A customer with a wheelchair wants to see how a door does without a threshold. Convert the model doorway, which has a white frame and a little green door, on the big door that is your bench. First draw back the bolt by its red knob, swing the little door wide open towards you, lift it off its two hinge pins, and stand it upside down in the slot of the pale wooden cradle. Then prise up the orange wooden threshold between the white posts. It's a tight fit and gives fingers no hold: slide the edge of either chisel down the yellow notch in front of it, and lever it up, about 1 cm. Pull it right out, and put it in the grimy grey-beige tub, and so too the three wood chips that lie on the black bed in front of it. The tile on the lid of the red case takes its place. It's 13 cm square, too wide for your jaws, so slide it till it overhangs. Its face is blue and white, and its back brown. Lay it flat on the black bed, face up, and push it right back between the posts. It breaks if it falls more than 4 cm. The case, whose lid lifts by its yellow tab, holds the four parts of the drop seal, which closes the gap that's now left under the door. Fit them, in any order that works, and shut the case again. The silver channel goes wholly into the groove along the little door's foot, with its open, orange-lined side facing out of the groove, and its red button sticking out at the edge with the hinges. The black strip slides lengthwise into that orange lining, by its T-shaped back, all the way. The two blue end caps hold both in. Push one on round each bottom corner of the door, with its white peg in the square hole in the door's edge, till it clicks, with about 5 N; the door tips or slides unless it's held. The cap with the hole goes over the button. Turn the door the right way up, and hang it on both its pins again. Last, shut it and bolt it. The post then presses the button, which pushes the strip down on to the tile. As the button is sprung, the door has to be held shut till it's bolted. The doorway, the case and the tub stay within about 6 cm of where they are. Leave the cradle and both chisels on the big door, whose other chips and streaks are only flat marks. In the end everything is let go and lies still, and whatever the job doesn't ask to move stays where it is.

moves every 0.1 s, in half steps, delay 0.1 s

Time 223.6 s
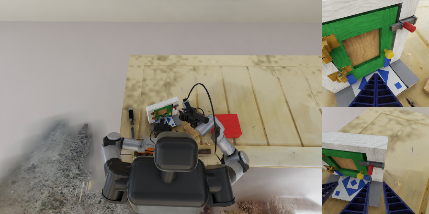C559 R530768406456556571585500553024e598755316 L502786397513540591599501485002e429751338

R516498501 L504502487
R509502502 L503504495
R509502502 L503504495
R509502502 L503504495
R509502504 L503504495
R509502504 L503504495
R507502503 L501504496
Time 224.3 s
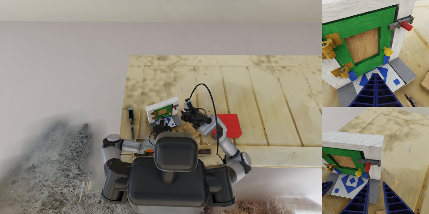C559 R532767405457556571585500552024e600755315 L502786395513540591599501485002e429752337

R507502503
R507502503
R507502503
R507500503
R507500503
R504502501
hold
